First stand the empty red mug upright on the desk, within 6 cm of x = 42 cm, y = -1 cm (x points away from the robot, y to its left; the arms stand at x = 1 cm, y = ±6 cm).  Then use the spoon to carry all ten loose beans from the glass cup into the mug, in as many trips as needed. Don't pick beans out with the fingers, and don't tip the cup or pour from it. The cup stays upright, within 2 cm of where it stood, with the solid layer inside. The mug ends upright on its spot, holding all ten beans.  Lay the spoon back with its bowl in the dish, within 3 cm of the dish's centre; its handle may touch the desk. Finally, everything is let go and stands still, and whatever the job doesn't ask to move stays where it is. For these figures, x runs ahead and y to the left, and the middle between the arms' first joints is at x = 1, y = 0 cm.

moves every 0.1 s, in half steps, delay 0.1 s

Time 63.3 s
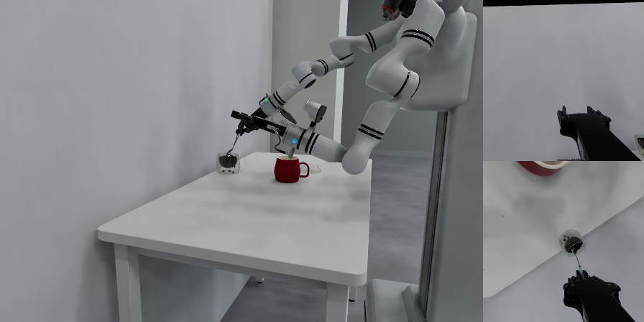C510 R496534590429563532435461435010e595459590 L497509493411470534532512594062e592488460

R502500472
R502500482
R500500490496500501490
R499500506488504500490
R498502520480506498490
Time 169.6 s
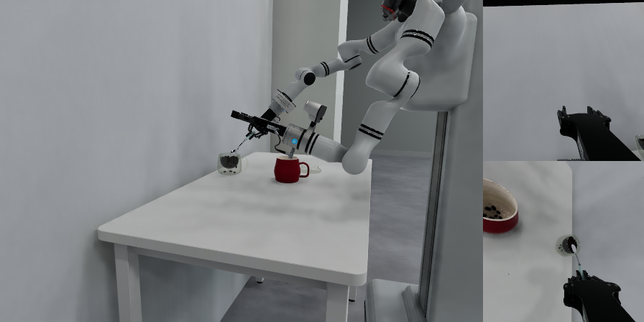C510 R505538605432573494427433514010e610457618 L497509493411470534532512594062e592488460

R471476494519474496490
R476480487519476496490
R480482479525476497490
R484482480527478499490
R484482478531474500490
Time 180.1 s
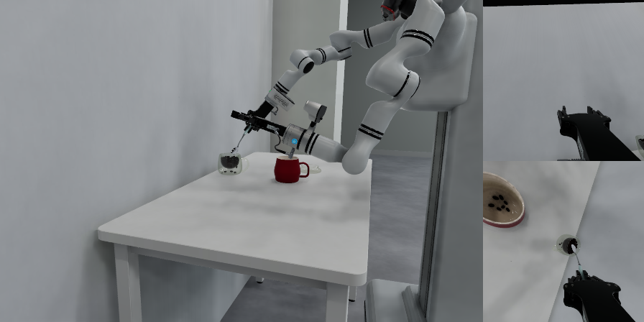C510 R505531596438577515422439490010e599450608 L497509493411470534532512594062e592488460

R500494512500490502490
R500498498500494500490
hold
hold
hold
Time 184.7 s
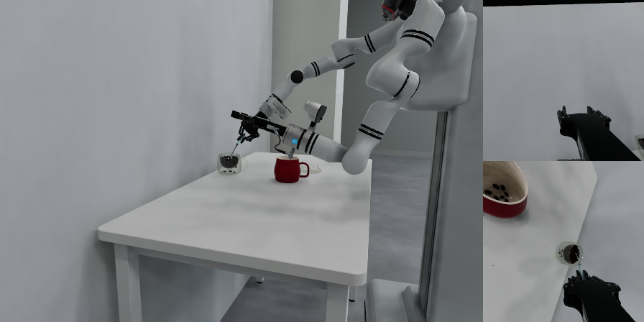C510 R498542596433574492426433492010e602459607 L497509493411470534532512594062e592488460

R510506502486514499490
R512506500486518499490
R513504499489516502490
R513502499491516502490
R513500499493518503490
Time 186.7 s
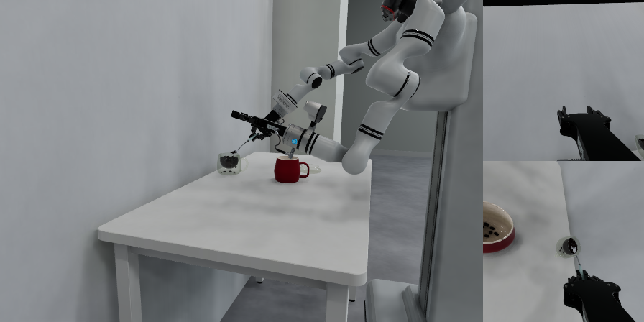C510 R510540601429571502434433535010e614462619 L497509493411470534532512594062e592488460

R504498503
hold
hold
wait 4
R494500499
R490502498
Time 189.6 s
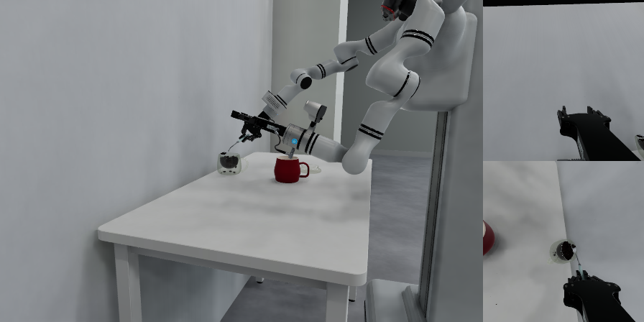C510 R500541599429571502434433536010e606462610 L497509493411470534532512594062e592488460

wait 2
Re512528492
Re523552480
R511514496e522552474
R513518497
R516522501505500495490
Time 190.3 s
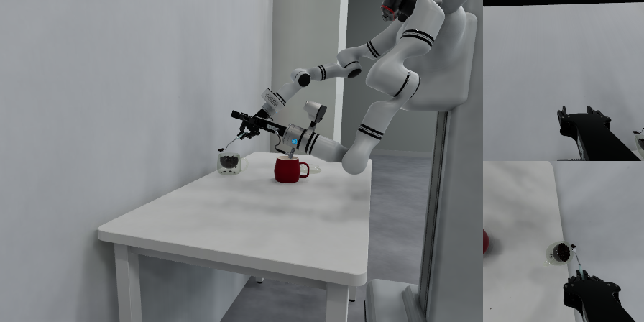C510 R498538599428569501437433538010e608467608 L497509493411470534532512594062e592488460

R515522507507498495490
R509512506
R507508506
R505506503
hold
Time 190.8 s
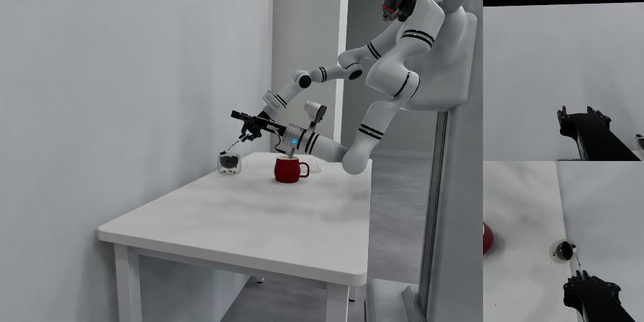C510 R499541600429570502435433536010e609469607 L497509493411470534532512594062e592488460

hold
hold
hold
R505496505496498501490
R510492510493496503490
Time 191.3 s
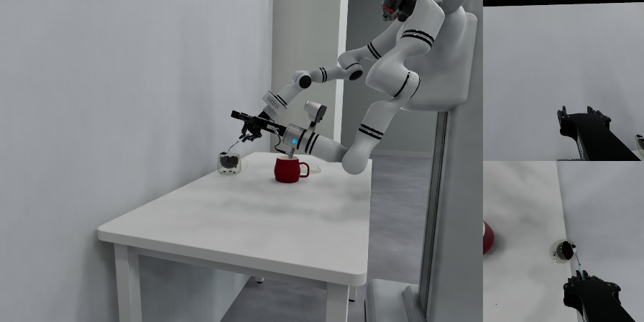C510 R500541599429570501434433535010e611469609 L497509493411470534532512594062e592488460

R523490517491492504490
R532488513489486504490
R545492509487480501490
R550490506488474500490
R551492502490470498490
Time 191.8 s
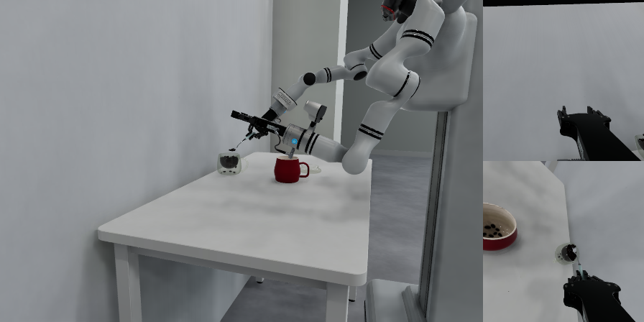C510 R508539598429568484431434529010e617469617 L497509493411470534532512594062e592488460

R547494498493470496490
R545496491495470497490
R542496484496466497490
R539494480499466496490
R534488474501468496490
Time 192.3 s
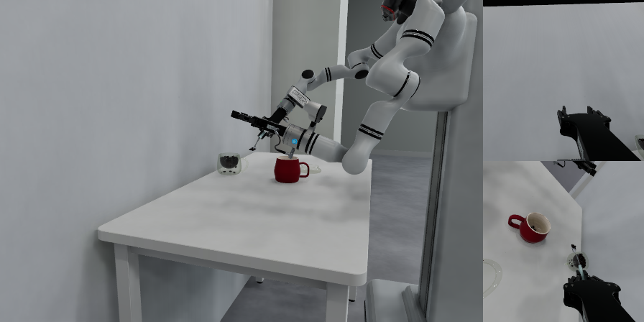C510 R521538595441569458423436504010e621466621 L497509493411470534532512594062e592488460

R531480470507466497490
R533478468511466498490
R536476463516470499490
R543478462520472500490
R549484463524478503490
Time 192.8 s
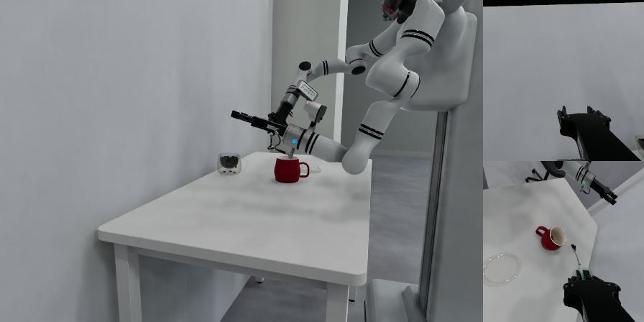C510 R530532584456575450425439474010e619462624 L497509493411470534532512594062e592488460

R552492466528484502490
R533494480520490502490
R524494485523496507490
R532498474533498509490
R526496465539494510490
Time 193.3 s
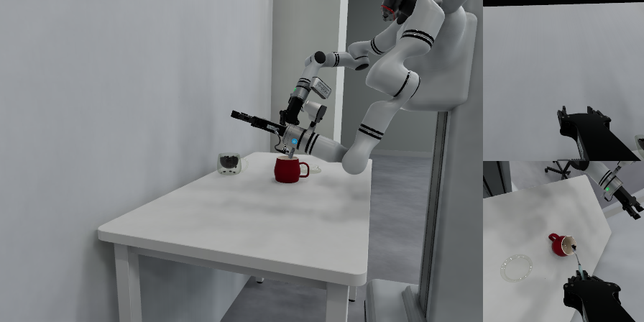C510 R542531575457584466428445457010e621458627 L497509493411470534532512594062e592488460

R506492473540496513490
R501494465538496512490
R502496460539494510490
R500498459539494510490
R500498459533496509490
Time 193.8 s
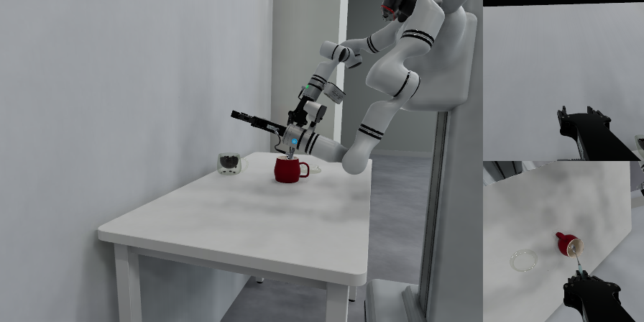C510 R544531568450587496432459439010e611457618 L497509493411470534532512594062e592488460

R501498467521496506490
R501498474517496506490
R502502482520498504490
R502502480520498504490
R500500482518500504490
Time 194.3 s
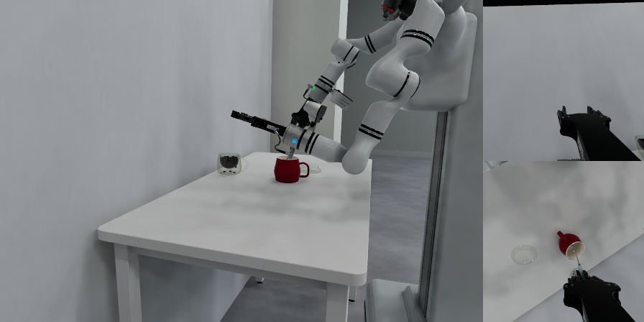C510 R544532563446583512435468431010e601460604 L497509493411470534532512594062e592488460

R502502482518498504490
R502502482519498506490
R501502486516498503490
R500500490512498502490
R498498500512500502490
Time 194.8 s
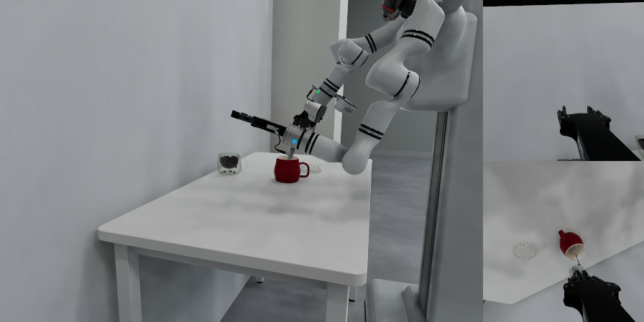C510 R545532560444579523436476427010e597461593 L497509493411470534532512594062e592488460

R500498500508500502490
hold
hold
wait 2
R499490506498504502490
R500482512493506503490
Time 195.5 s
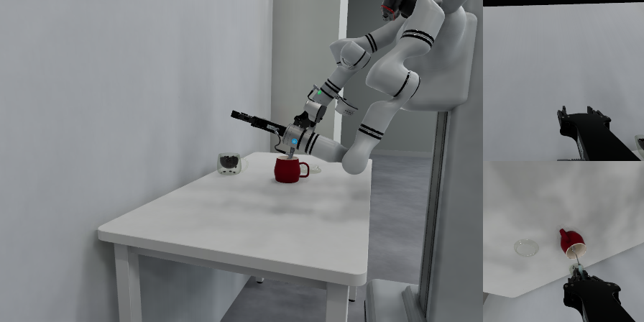C510 R545531560443578526436477427010e596461591 L497509493411470534532512594062e592488460

R500470520489512506490
R502462529484520507490
R497462534480524508490
R492466539480526510490
R478480545479528512490
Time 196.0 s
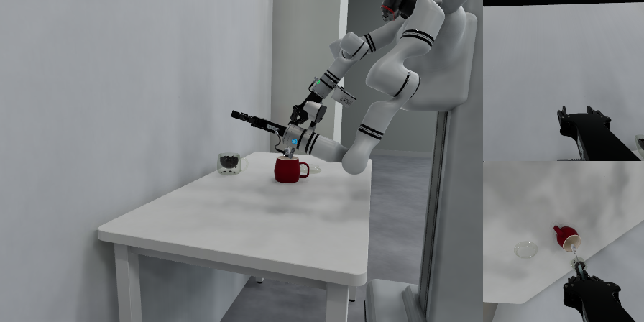C510 R544523566442578523427462443010e598460598 L497509493411470534532512594062e592488460

R468490546479528512490
R459502551479528512490
R450510553481528512490
R466508538488518508490
R462508533491516506490
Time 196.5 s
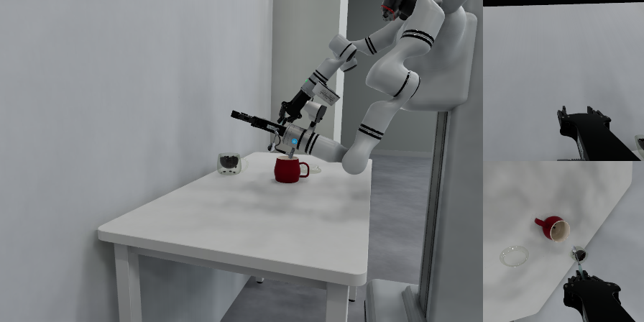C510 R534522577439576524422447468010e603462605 L497509493411470534532512594062e592488460

R449514536488518510490
R451512539488518510490
R453514537488518508490
R445516540488522510490
R452516533488518510490
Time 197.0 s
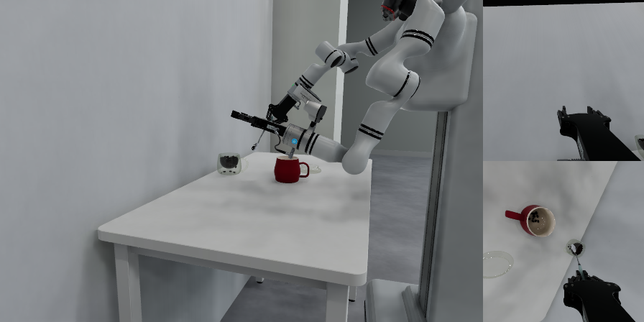C510 R521526587437573527423438488010e604464606 L497509493411470534532512594062e592488460

R453518527488518510490
R448524532485522511490
R459518520490516508490
R463522513492514509490
R456530513490516510490
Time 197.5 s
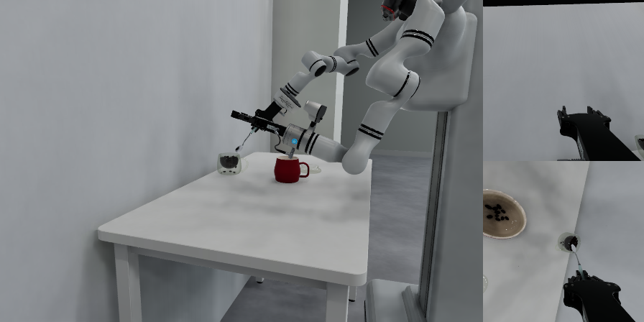C510 R509531594436570530428431507010e603466601 L497509493411470534532512594062e592488460

R461534508492512507490
R464528499493508505490
R467520491495504503490
R471514492
R476512489502494500490
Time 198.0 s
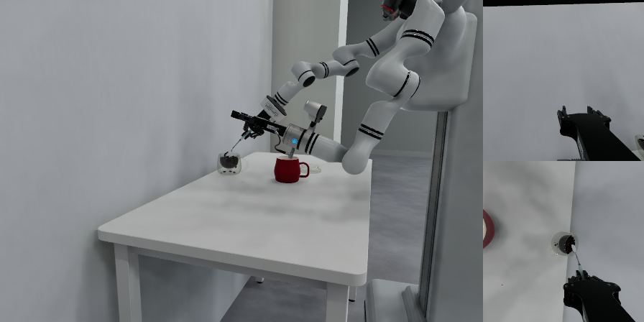C510 R502538597436569533432429516010e600466593 L497509493411470534532512594062e592488460

R479510492506490499490
R486504491513486499490
R486498487516480499490
R487494485521476498490
R488490489523474497490e495488505
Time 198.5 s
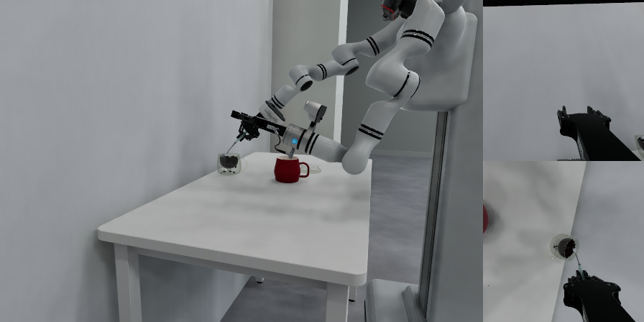C510 R497539594432566532430429496010e599465589 L497509493411470534532512594062e592488460

R488488491522472494490e493484515
R485486495518472493490
R486486499515470495490
R486488499511468494490
R487490505510470492490
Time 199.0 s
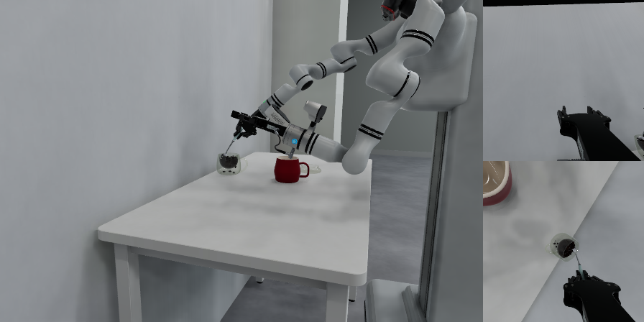C510 R493536591427565522432437463010e598462594 L497509493411470534532512594062e592488460

R486490507510470492490
R486490499509470494490
R488492498509472496490
R493490494509476498490
R496490497507482497490
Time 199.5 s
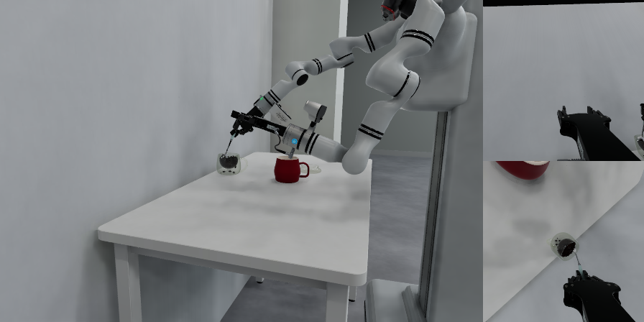C510 R491534590427568509442446439010e598458599 L497509493411470534532512594062e592488460

R500486500504488499490
R503482505
R510482510498504500490
R517482518496510497490
R522482521491518496490
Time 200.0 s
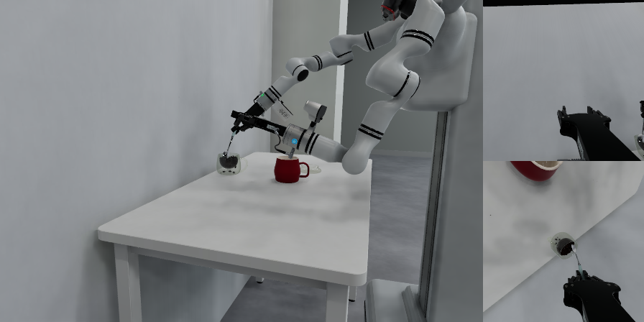C510 R493531591428569507443447438010e598455604 L497509493411470534532512594062e592488460

R526486522486524497490
R527492520486524497490
R525496517489522496490
R520496512490520498490
R511496506494512499490
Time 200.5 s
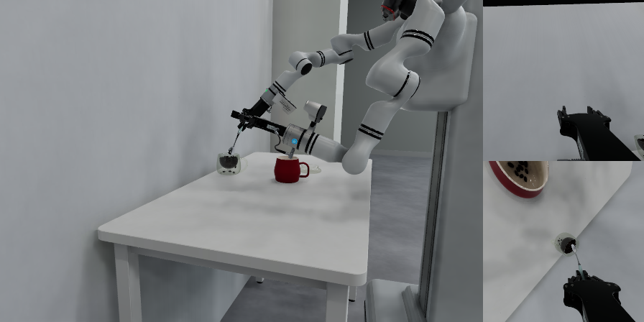C510 R499529594432572513430442458010e600454607 L497509493411470534532512594062e592488460

R511498506496508499490
R511498508494510499490
R512498509492512498490
R512498509492512500490
R511498506494510501490
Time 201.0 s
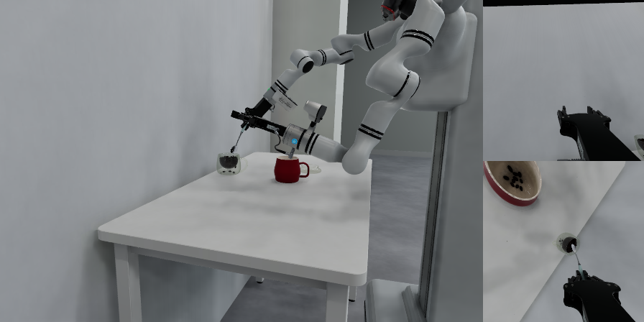C510 R502528595434574515426441468010e601454608 L497509493411470534532512594062e592488460

R509500508496508499490
R503498505
hold
hold
hold
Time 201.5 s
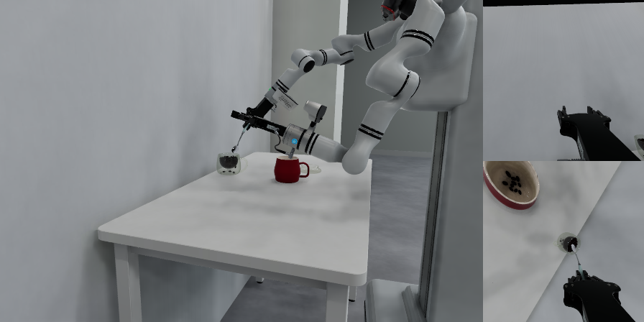C510 R503528596435574516425441471010e601455608 L497509493411470534532512594062e592488460

R498504502496506501490
R495508503494510501490
R493518503492514500490
R490522498489518502490
R488526491489518502490
R485526485489516502490
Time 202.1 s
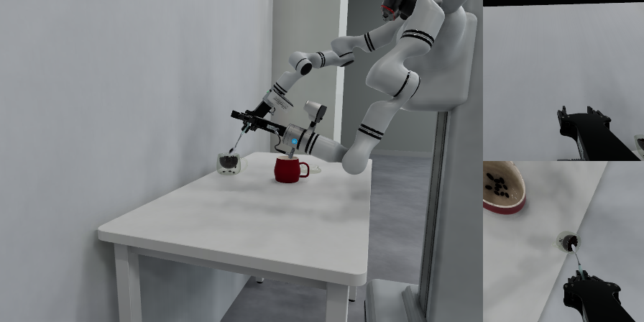C510 R501533598437575520422438488010e600457604 L497509493411470534532512594062e592488460

R486522479493510503490
R488520477
R492516478
R494512480
R495508483
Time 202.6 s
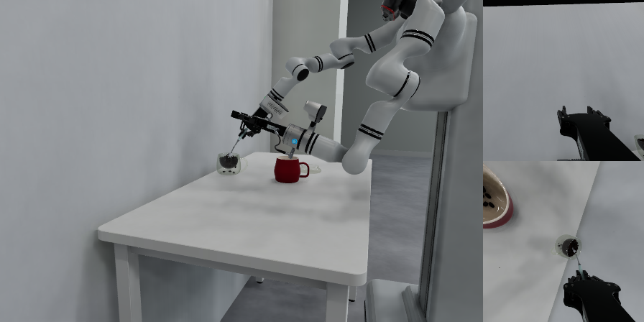C510 R499538594437575521423437494010e598459597 L497509493411470534532512594062e592488460

R497504487
R498504491
R498506498
R500506498
R500506498
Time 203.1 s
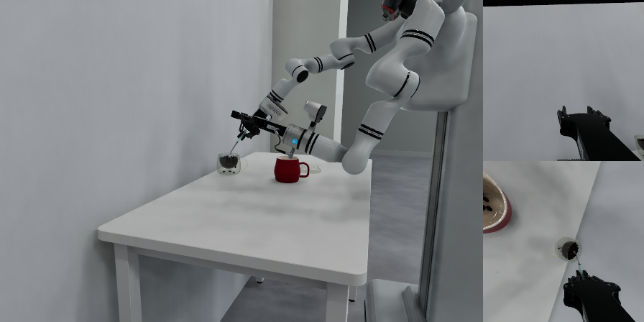C510 R498538593437575521423437493010e597460595 L497509493411470534532512594062e592488460

R501506494
R500504490
R499502485
R497502485
R498504489496500499490
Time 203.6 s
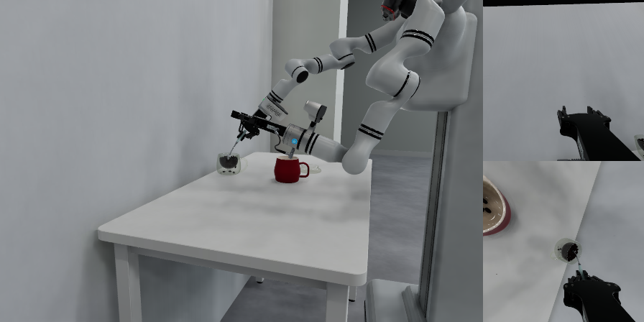C510 R498539591437575521423437493010e597460594 L497509493411470534532512594062e592488460

R498506491492500500490
R500508502490500500490
R501508513488500500490
R503508517485502501490
R505508517484502501490
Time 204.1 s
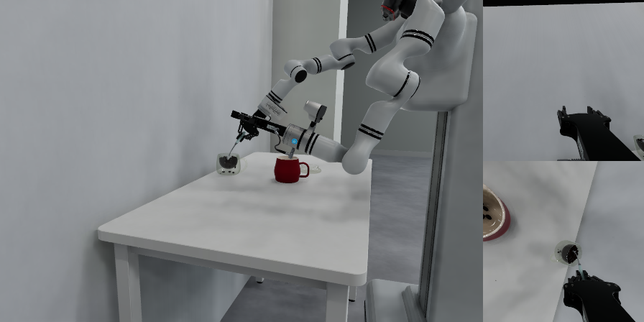C510 R497540591436576513423436499010e598461596 L497509493411470534532512594062e592488460

R505508513484504501490
R507510514481506502490
R509510506483508503490
R511508508483512503490
R510506500485512503490
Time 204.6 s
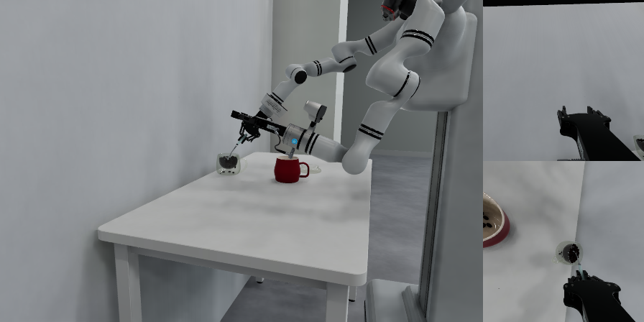C510 R499542592435576505425435514010e601463601 L497509493411470534532512594062e592488460

R513506499487516503490
R516504493491518504490
R516504491493520505490
R516506491495520503490
R516506491495520503490
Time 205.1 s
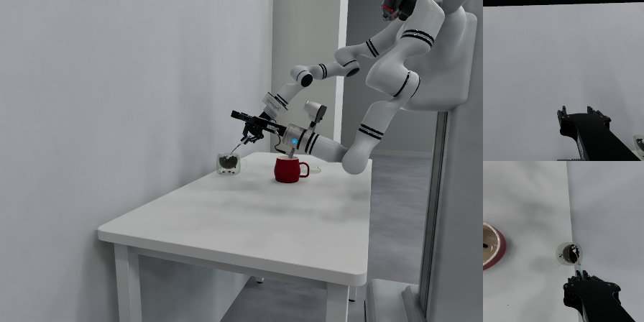C510 R502543592434574510432435534010e605467603 L497509493411470534532512594062e592488460

R516502491493520505490
R516500493493518505490
R518496500495514503490
R522492505495512503490
R524492511497508504490
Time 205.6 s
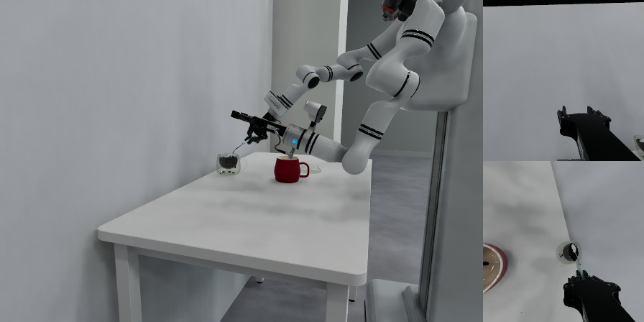C510 R506541590433572516441435548010e608471603 L497509493411470534532512594062e592488460

R523494515
R519496516500504500490
R512498511
R511498506
R511496506
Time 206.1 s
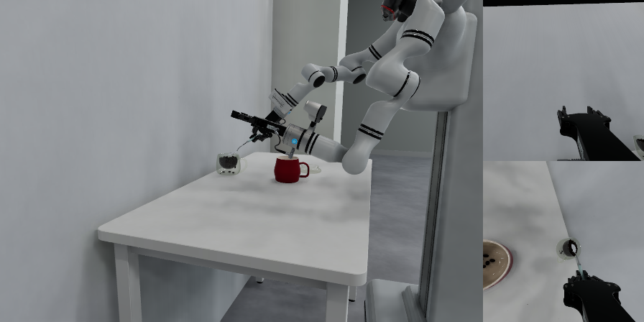C510 R511540593432572517443435550010e612473606 L497509493411470534532512594062e592488460

R512496509
R511498508
R509500506
R507500506
R505500503
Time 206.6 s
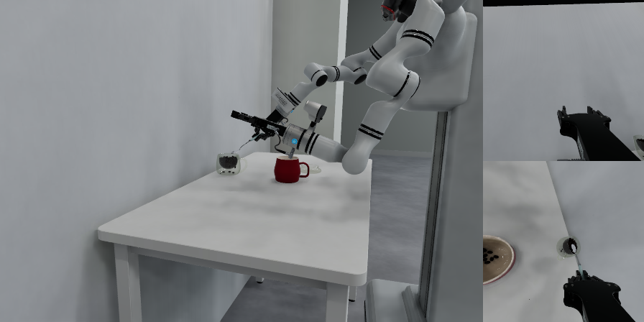C510 R513539594432572517443435550010e613473608 L497509493411470534532512594062e592488460

hold
hold
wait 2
R502494509500496500490
R505490517498492500490
R508484528496484497490
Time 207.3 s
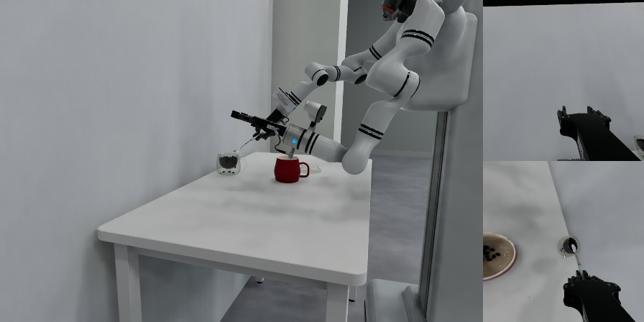C510 R514538595432572515441435548010e615471612 L497509493411470534532512594062e592488460

R513480535497478495490
R524474542499474494490
R537476540499470494490
R551478537500472492490
R564482538502474492490
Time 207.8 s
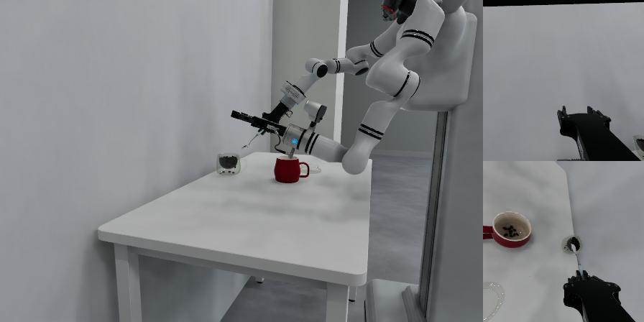C510 R520534601435576497428439532010e622462625 L497509493411470534532512594062e592488460

R542488525503484496490
R546496526503488496490
R560498515503478495490
R555500522501484494490
R550506523498490498490
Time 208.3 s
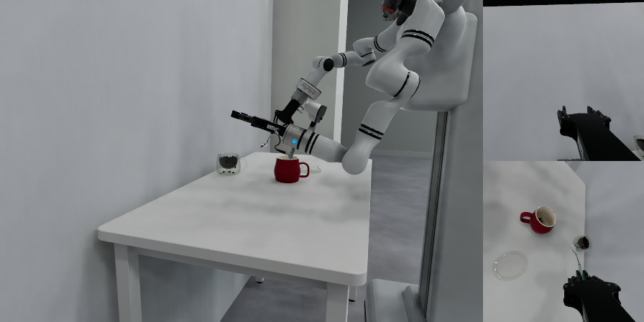C510 R534532606440579487420442515010e632453634 L497509493411470534532512594062e592488460

R560516517496488501490
R563524519494492499490
R559530521490498500490
R556532516487500505490
R561540519485504505490
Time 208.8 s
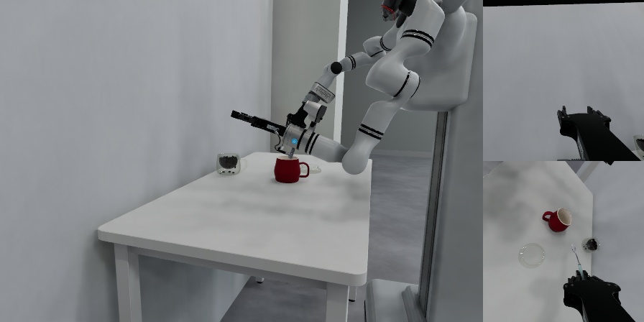C510 R550537610441577477420441509010e647453637 L497509493411470534532512594062e592488460

R541526511489504502490
R540528506487504501490
R545530507486500507490
R567550510481506504490
R543534501484506501490
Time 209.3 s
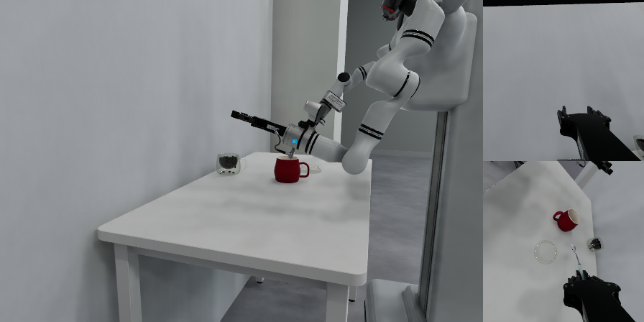C510 R562545613437571469423437514010e660462633 L497509493411470534532512594062e592488460

R541532498483506503490
R538526502486502509490
R553540501483504503490
R533526497485502503490
R525518497489502504490
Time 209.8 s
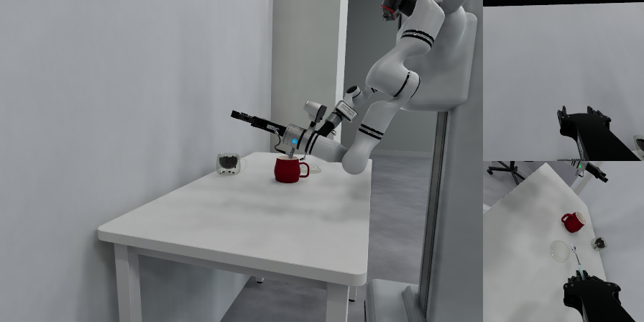C510 R573553615434565463426437522010e668471626 L497509493411470534532512594062e592488460

R521514496491502504490
R519512498491502502490
R513510499491502502490
R508508500493502503490
R507506497
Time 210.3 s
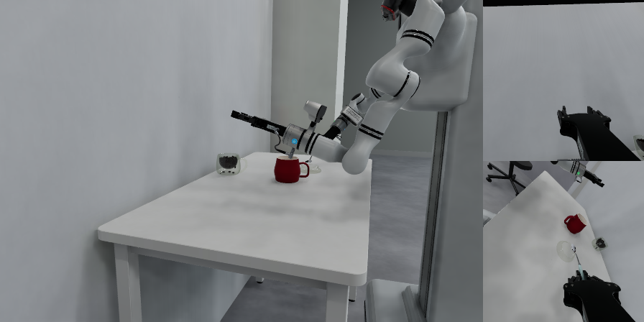C510 R578556615432561459427436526010e668475622 L497509493411470534532512594062e592488460

R504502499
R508504500495500503490
R511504498493500505490
R503502495493502503490
R496498497
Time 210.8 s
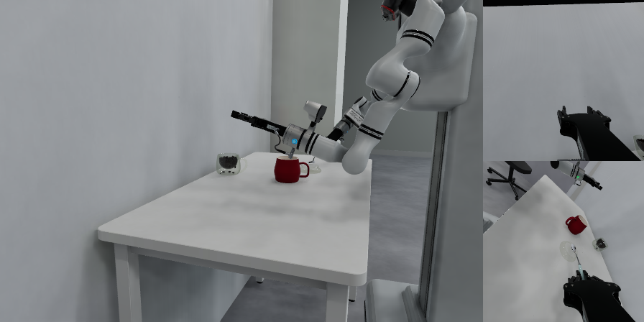C510 R580557614431558457428436528010e668476621 L497509493411470534532512594062e592488460

R496498499
R496498499
R496498499
R496498501
hold
hold
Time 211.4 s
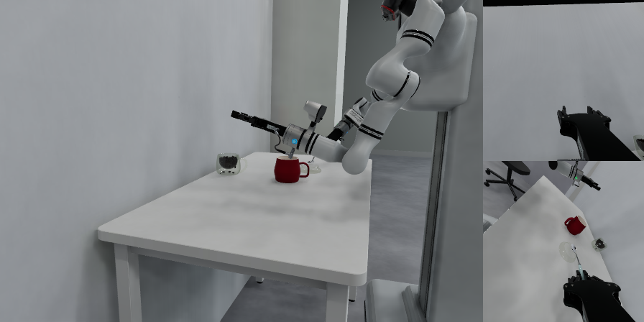C510 R580557614430558457429436529010e668477621 L497509493411470534532512594062e592488460

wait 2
R498504498502500498490
R497506495
R500514492505498497490
R500522490507498495490
R498522489507500495490
